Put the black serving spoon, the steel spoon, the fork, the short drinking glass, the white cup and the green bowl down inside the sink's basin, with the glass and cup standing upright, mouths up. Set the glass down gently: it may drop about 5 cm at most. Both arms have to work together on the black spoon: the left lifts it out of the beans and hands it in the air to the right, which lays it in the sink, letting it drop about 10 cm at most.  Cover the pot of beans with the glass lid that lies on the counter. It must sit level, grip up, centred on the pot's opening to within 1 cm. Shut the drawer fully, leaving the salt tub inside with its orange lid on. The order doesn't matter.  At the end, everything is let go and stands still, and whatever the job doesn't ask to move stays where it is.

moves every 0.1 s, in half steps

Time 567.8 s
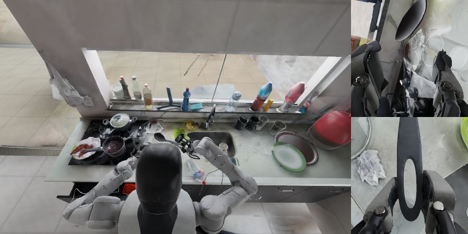C547 R521737390446574540556496583026e609715314 L461740394553522582529586458057e374738285

R636504497501502493490 L507512471462480488508
R637506505501504493490 L505512472460480488505
R639512515500506494490 L504510474461478490507
R637514520500504494490 L504506474465478489505e535528526
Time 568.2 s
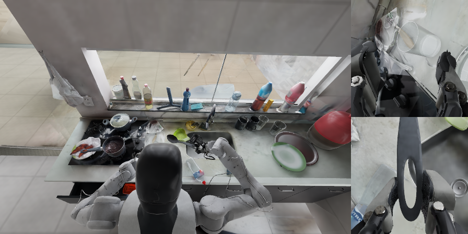C547 R547739390450576540556493583026e617709300 L461745388542543580544568441065e380744287

R635518526500504494490 L504508474465480489508e536526533
R634518528500504494490 L504510474463480490505
R634518530500504494490 L505508476463478490507
R634518530500504496490 L505508476463480490505
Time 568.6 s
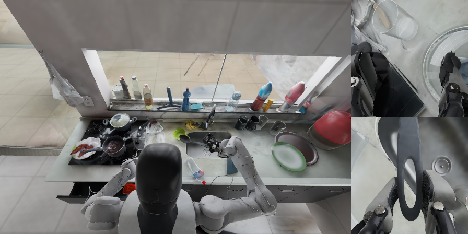C547 R573744395453579540555491583026e619706295 L461749382533562571558546433074e387748294

R632524531502504495490 L505510476463480490507e521498556
R631530532500504494490 L500510480463478490505e459438582
R610556538500504494490 L498512479462478492508
R591574546500504494490 L489512483464478498505
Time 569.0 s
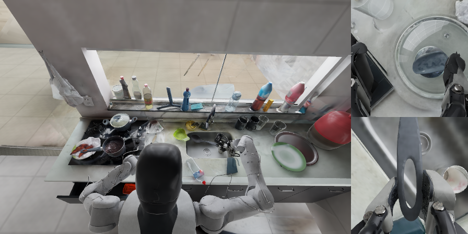C547 R597753403458581541556487582026e617708299 L463752376530578554572519433083e383739308

R553600547498502494490 L493512483464480496507e454400567
R530608550500500494490 L493512483463478494505
R508614549499498492490 L491516480475484497505
R498618546497500493490 L496522469487490499500e481472501
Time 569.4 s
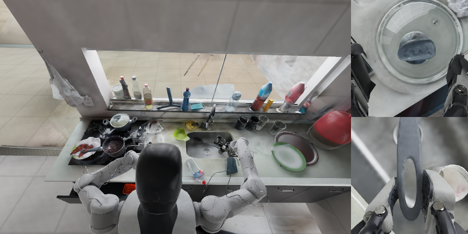C547 R602775413463583541556484582026e613709310 L462756370527588539581501441090e377726316

R492610534 L498518475493496499500e480470500
R497604519 L497504493
R503578507 L496498502
R502560499
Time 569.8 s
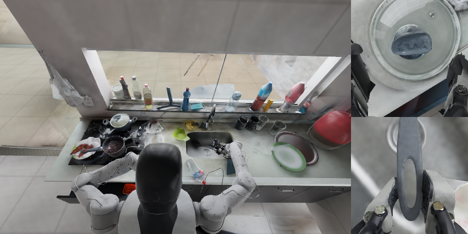C547 R601793417463584541555485582026e607716318 L462757368527588538581500442090e375722316

R504532498499500498520 Le489466509
R504514498499500498520e500490506 Le485458511
R503500501500502500517e502486504 L494498502
R507498501
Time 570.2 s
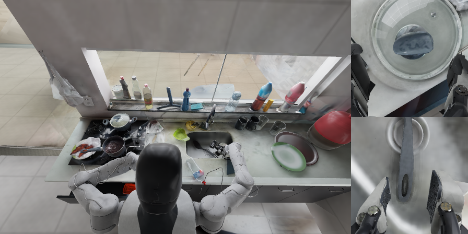C547 R601796416463584540556485582044e606716319 L462757369527588538581500442090e373718317

R505496502
R503498501
hold
hold
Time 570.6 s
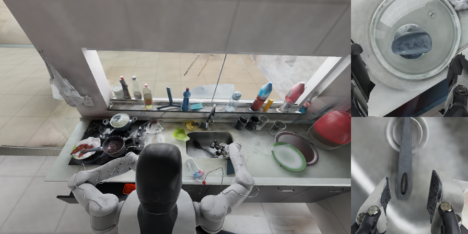C547 R601796416464584540556485582044e606716319 L462757368527588538581500442090e373718317

hold
hold
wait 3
R498456494 L508536508500490500500
R493414490 L516570517500480500500
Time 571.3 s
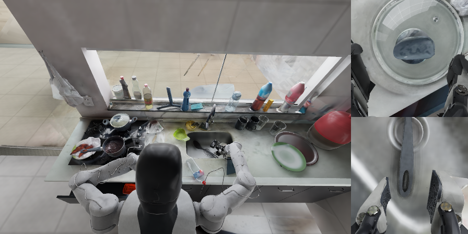C547 R601792415464585540556486581044e608714317 L462761370525588541584501446090e374718318

R463388494503502503505 L515570505496486502500
R429390495504504505505 L510546498496494502500e508504510
R399404497505506507508 L504530500e500494506
R386414498505508507506 L499524503
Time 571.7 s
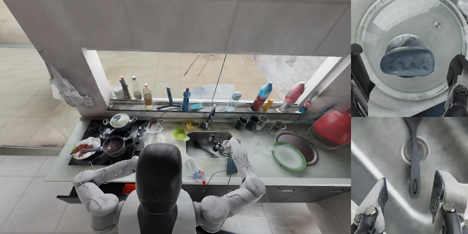C547 R587772414464583543562486577052e614707310 L464770371523588541587500450090e376721319

R377430496503508507510 L498514501500500500460
R371438498503510507507 L497506499500500500460
R368456495503510507510 L498502501500500500460
R359464494503508507506 L500502500498500501460
